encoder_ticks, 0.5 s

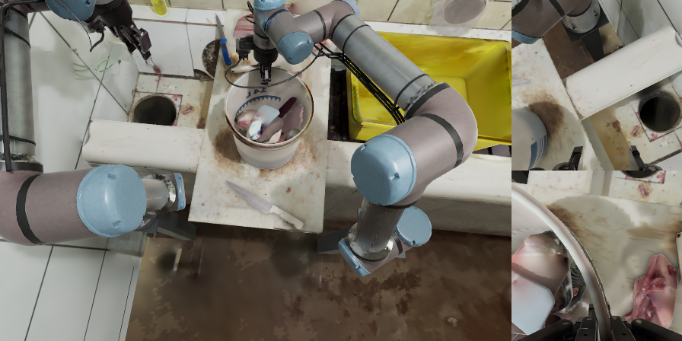R joints 124 -69 80 -99 -88 116, 442 24 222, -6 -1 -100, 99 15 -6, 8. L joints -77 -75 -94 -106 87 42, 378 374 395, -5 -8 -100, 47 88 -9, 48. Camera -147 5 1063, 30 2 -95, 10 -100 1
3456,1266,2963,919,1043,3368,8,1172,1200,984,845,3034,2522,48

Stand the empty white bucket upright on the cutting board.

3455,1257,2924,966,1044,3365,0,1172,1200,984,845,3034,2522,48
